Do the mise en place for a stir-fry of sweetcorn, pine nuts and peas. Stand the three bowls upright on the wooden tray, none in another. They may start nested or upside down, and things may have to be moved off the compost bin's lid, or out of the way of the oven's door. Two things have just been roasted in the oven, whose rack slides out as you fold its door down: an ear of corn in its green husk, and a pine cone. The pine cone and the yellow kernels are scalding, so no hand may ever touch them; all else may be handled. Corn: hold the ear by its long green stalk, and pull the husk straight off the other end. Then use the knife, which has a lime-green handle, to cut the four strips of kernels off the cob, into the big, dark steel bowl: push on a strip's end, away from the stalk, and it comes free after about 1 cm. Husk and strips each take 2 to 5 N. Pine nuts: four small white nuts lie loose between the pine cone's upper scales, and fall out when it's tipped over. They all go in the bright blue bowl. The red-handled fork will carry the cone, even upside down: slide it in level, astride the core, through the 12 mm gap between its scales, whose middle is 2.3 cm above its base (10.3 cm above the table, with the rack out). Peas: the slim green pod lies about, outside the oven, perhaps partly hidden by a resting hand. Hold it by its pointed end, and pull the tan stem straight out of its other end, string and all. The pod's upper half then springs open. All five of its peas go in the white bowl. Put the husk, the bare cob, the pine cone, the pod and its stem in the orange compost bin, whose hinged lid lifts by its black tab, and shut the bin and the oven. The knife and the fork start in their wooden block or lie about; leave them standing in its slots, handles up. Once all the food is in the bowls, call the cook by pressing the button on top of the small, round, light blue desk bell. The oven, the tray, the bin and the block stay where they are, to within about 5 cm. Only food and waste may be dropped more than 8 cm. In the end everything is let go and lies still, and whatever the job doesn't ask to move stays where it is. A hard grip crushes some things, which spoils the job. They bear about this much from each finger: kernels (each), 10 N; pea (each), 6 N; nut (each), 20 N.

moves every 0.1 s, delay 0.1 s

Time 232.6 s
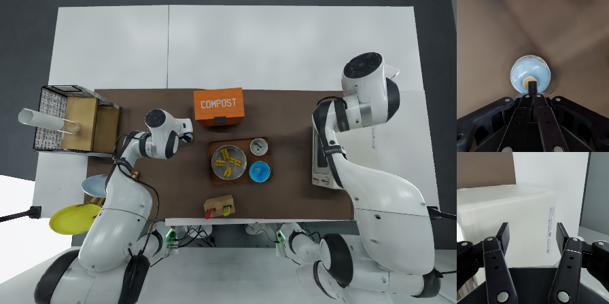C584 R640646308567574495574432495056e589595192 L437706291499600501584501446000e421594180

L500472500
L499456499500500500540
L499444498499500501540
L498438498498500501540
L498437499498501501540
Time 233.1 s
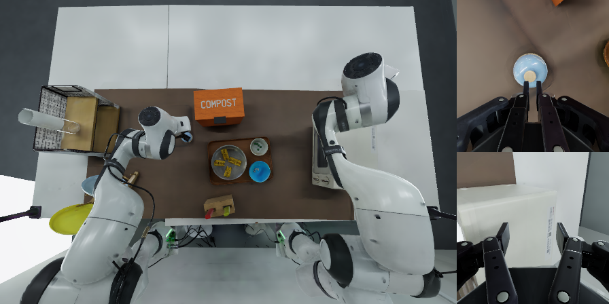C584 R640647308567574495574433495056e589595192 L437695291501600502585501447017e418591177

L497444500498501502540
L495452501498500503540
L494469502498500503533
L494483503498500503521
L493493503499500503509
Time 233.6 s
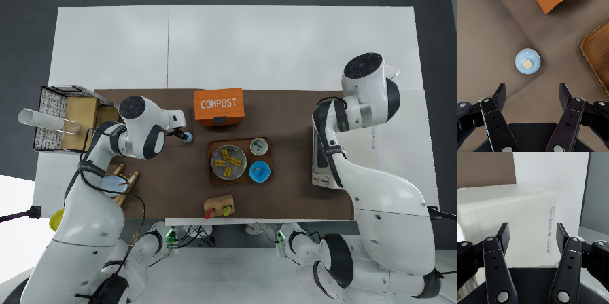C584 R640646308567574495574433495056e589595191 L438677290502600502584499446075e412587173

L493497503498500504500
L493498503498500504500
L493498503498500503500
L494498505
L496499505
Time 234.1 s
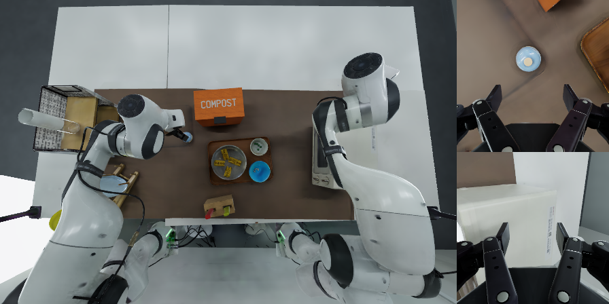C584 R640647308567574495574433495056e589595191 L438676290501600501584500446080e412587173

L498500505
L500502504
L501502502
hold
hold
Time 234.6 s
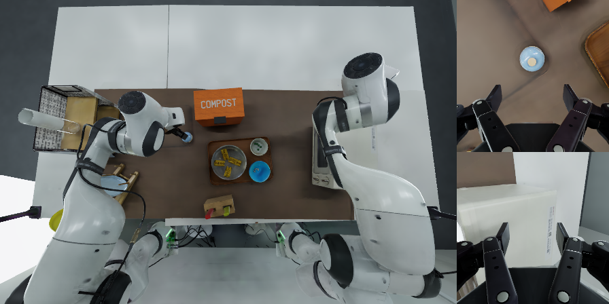C584 R640647308567574495574433495056e589595191 L437676291499600500584501446080e413588175

hold
L500498499
L500499498
L501499498
L501499498
L501499498
L501499498
L501499498
L501499498
L501499498
L501499498
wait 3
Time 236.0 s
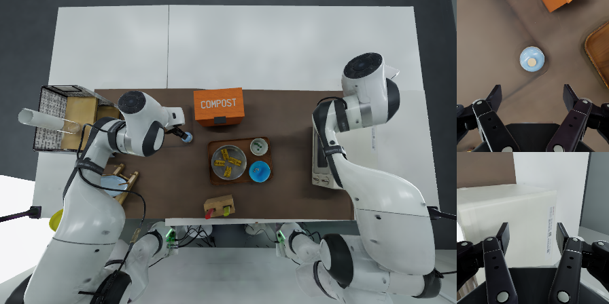C584 R640647308567574495574433495056e589595191 L437676291499600500584501446080e413588175

hold
L500502499
L500502499
hold
hold
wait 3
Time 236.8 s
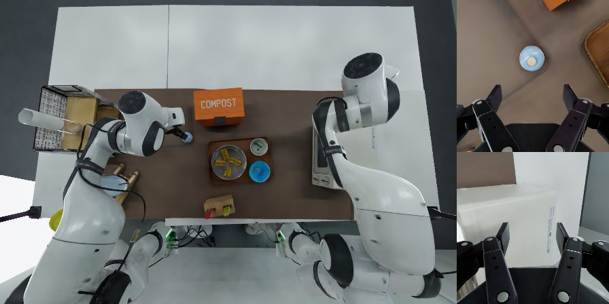C584 R640646308567574495574433495056e589595191 L437676291499600500584501446080e413588175

hold
hold
hold
hold
hold
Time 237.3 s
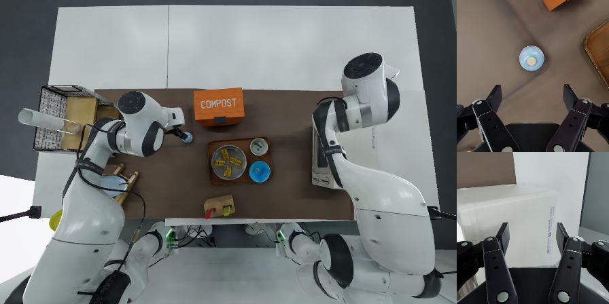C584 R640647308567574495574433495056e589595191 L437676291499600500584501446080e413588175

done
